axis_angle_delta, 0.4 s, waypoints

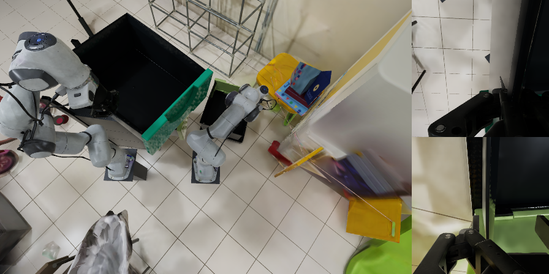R 589 -696 303, 23 5 -97, 28 95 12, 68. L 23 52 1207, -12 -16 -98, 81 -58 0, 5. Camera -313 -311 1944, 32 1 -95, 3 -100 0

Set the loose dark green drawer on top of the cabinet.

right position: 0.0 0.0 0.0; rotation: -0.62 0.21 0.76 0.1; gripper: 6.8
left position: 12.5 10.4 0.3; rotation: -0.27 -0.22 0.94 14.4; gripper: 0.0
